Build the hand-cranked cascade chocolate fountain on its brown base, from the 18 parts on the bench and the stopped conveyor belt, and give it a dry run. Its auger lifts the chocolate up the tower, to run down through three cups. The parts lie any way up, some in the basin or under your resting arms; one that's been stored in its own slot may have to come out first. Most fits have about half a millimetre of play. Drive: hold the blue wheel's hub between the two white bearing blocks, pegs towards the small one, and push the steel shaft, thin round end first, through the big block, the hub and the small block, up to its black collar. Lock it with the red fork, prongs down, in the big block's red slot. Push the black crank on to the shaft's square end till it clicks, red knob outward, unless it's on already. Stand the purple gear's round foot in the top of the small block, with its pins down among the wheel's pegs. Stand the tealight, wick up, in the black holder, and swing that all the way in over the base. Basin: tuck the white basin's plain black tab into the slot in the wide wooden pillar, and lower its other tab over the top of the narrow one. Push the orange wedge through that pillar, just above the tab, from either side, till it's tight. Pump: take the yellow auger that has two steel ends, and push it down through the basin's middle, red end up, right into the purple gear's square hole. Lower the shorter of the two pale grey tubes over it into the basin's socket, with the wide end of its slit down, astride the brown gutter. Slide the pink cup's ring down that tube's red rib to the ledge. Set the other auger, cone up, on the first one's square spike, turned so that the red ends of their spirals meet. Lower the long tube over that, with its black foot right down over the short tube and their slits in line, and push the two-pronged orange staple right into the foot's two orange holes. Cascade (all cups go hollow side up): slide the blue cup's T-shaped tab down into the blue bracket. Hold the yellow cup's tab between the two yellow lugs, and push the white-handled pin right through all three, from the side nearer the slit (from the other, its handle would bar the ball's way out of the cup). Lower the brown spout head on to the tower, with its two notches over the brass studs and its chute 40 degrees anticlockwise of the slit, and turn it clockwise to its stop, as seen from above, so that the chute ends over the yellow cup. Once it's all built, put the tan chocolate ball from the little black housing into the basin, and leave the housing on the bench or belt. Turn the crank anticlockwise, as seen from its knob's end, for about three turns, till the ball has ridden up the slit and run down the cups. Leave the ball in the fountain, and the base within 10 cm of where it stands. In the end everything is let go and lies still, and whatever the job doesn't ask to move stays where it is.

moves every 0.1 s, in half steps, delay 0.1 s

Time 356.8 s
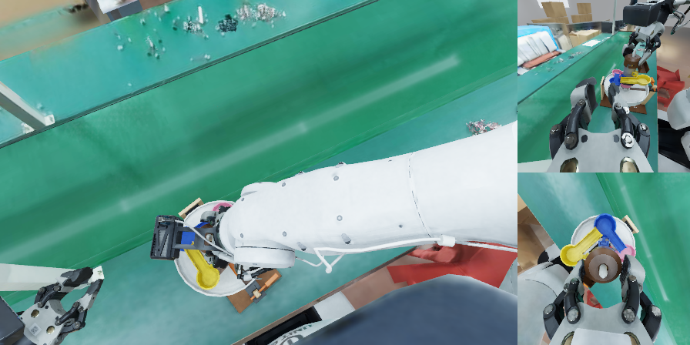C571 R478655272455589507509496600065e565546268 L431643254563508577578501437019e408583150

R501500498500518500490
R502500496500514500490e499504506
R503500497500512500490e501504509
R502502496500510500490
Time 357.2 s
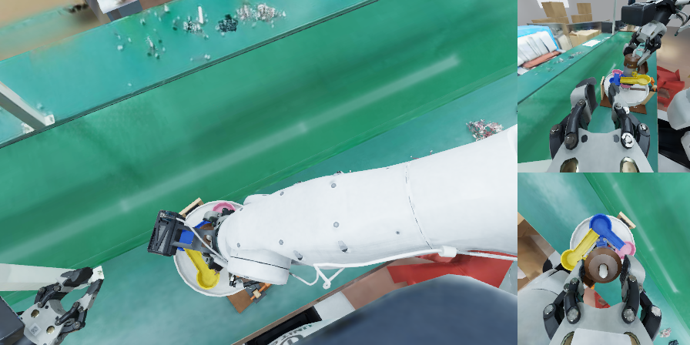C571 R478655272457589513520496598065e564546267 L431643254563508577578501437019e408583150

R501500498500508500490
R501500498500508500490
hold
hold
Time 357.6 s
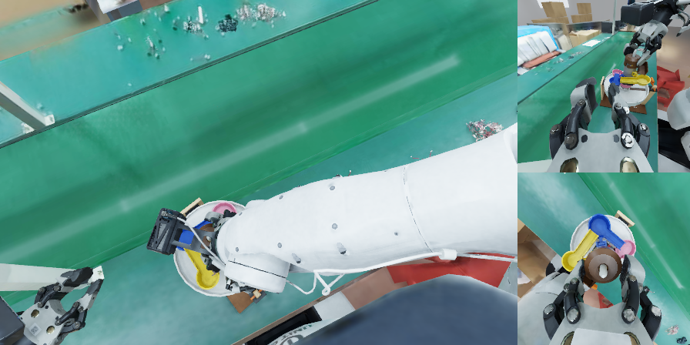C571 R478655272457589516526495596065e564546267 L431643254563508577578501437019e408583150

hold
hold
R501502498498500499516
R501502498498500499516
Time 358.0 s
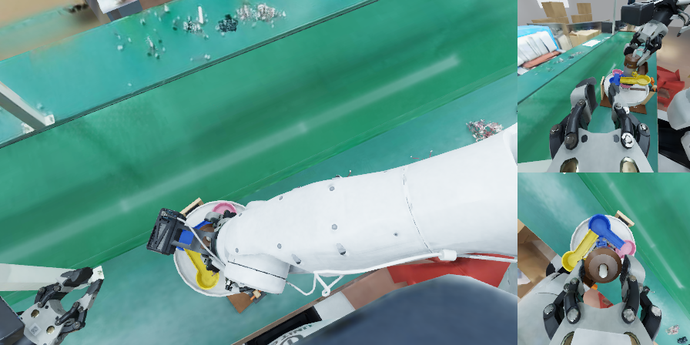C571 R478655272457589516526495596065e564546267 L431643254563508577578501437019e408583150

R501500498500500500514
hold
hold
hold
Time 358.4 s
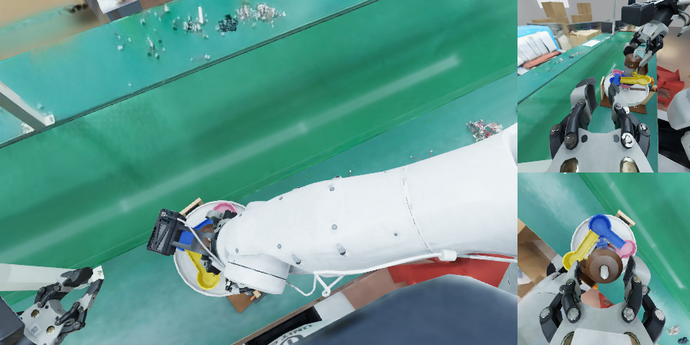C571 R478655272457589515526496596079e565545267 L431643254563508577578501437019e408583150

hold
R512478498
R520454498
R541458506497506497500
R560474512496512494500
R547488511497510497500e545500511
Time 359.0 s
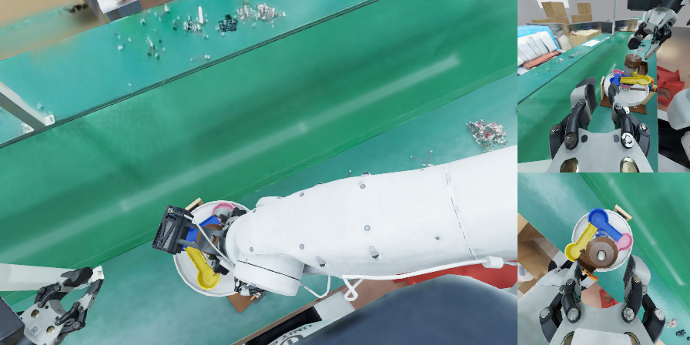C571 R485649272460590515528496596079e571543265 L431643254563508577578501437019e408583150

R543508516495512496491e534508521
R550526519492514492491
R564538523491516490494
R545526517494512493500
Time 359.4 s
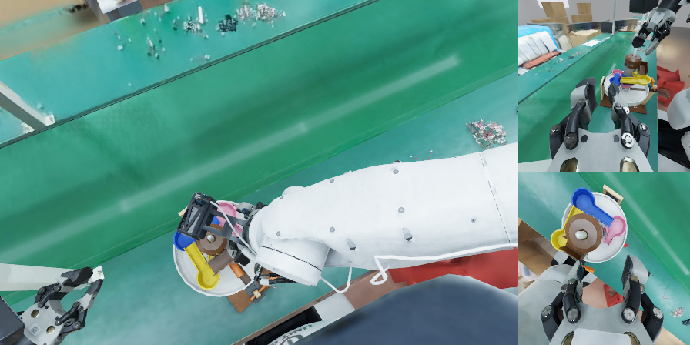C571 R495651275465592516537498593072e578543268 L431643254563508577578501437019e408583150

R543526516494512493494
R552532520492516492494e526518526
R563538525493518491500e532522533
R542526514494512493500
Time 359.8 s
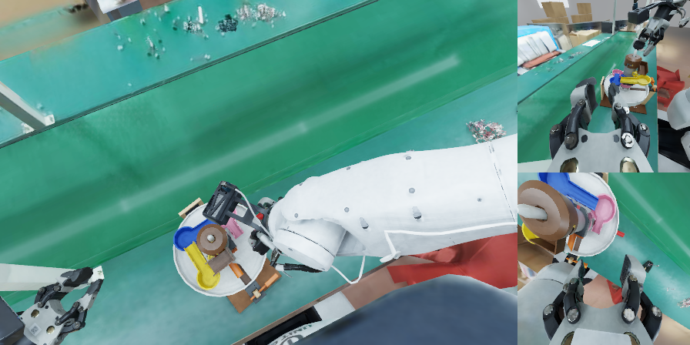C571 R505657280471595516546499589066e582545271 L431643254563508577578501437019e408583150

R541528515493512495494
R552534522493516495494
R561542526492518492500
R541528517494512493500
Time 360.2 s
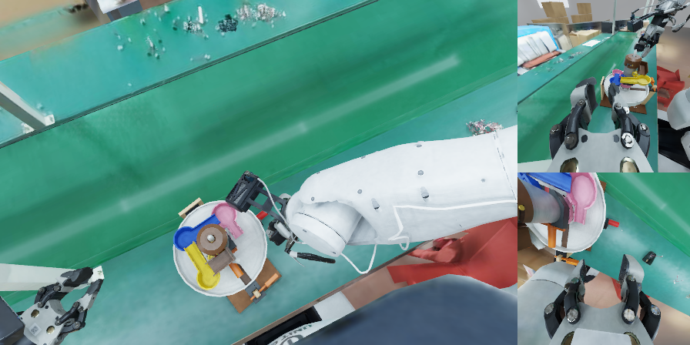C571 R516664284478596514556501583060e587549275 L431643254563508577578501437019e408583150

R540530519494512493500
R550536526494516493500e526526526
R559542529494520493500e533532529
R539530516494512498500
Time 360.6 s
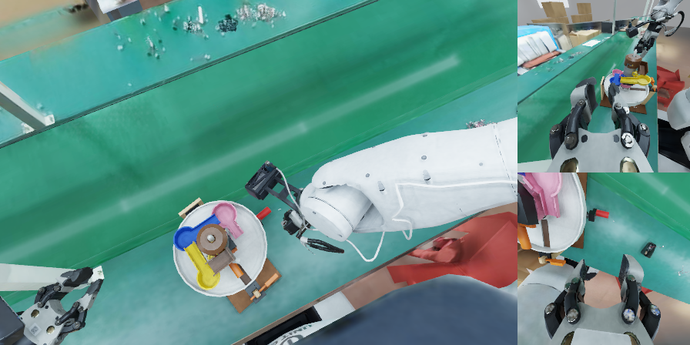C571 R524670288483598513563500578060e590551278 L431643254563508577578501437019e408583150

R539530516494512498500
R546536524493516495500
R557544529494520493500
R539530521495514496500
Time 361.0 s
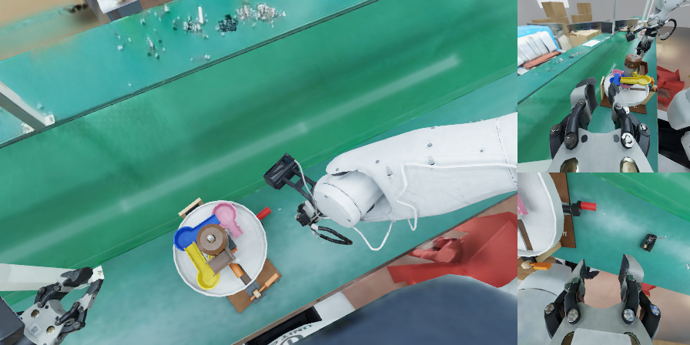C571 R533676292487598511570501571060e594555281 L431643254563508577578501437019e408583150

R539532521495512496500
R545538528495516496500
R557546531495520496500e530536521
R537532520497514497500e526530515
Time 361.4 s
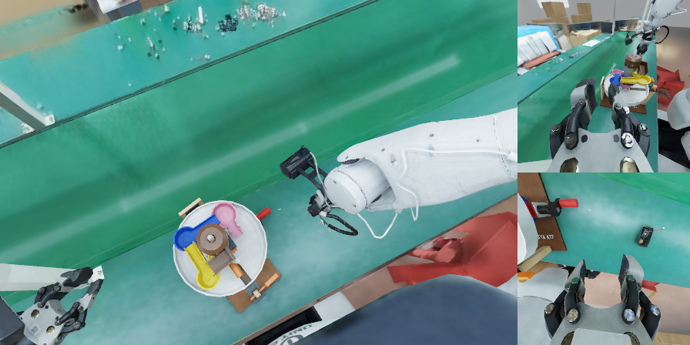C571 R543684298491599510578501562060e597560284 L431643254563508577578501437019e408583150

R537532520494514498500
R545538528494516498500
R556546532493520495500
R537532520495514496500
